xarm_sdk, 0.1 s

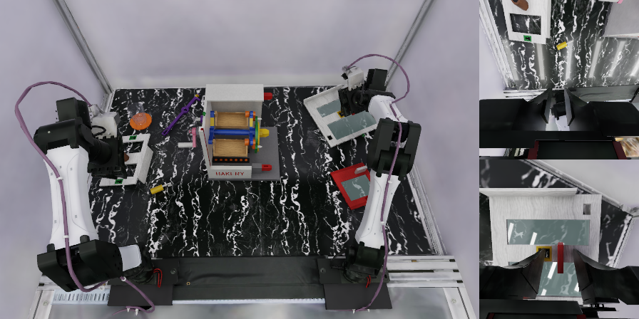R 598 -400 51, 70 13 -71, 34 -93 17, 56. L 210 345 245, 36 -9 -93, 2 -99 11, 26. Camera -183 11 959, 52 1 -86, 0 -100 -1
right.set_servo_cartesian([598.1, -399.6, 51.0, 166.5, -43.5, 29.4])
right.set_gripper_position(548)
left.set_servo_cartesian([210.1, 344.5, 244.9, 173.5, -20.7, 3.2])
left.set_gripper_position(256)

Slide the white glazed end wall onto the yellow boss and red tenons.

right.set_servo_cartesian([599.0, -399.4, 55.1, 166.2, -43.9, 29.7])
right.set_gripper_position(142)
left.set_servo_cartesian([210.2, 344.6, 244.9, 173.4, -20.8, 3.3])
left.set_gripper_position(252)
